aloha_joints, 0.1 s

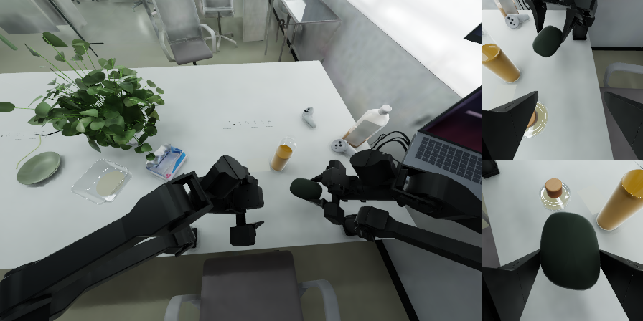R joints 47 41 37 -50 -12 -13, 114 -135 134, 23 55 -80, 90 -43 -4, 68. L joints -61 49 45 -44 21 21, 70 61 187, 0 -72 -69, -100 0 0, 86. Camera -1 114 603, 46 -3 -88, -7 -100 0
[-1.059, 0.859, 0.792, -0.760, 0.363, 0.368, 1.00, 0.815, 0.717, 0.638, -0.878, -0.212, -0.224, 0.79]

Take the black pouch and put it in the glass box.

[-1.059, 0.859, 0.792, -0.760, 0.363, 0.368, 1.00, 1.067, 0.960, 0.757, -0.739, -0.208, -0.259, 0.70]
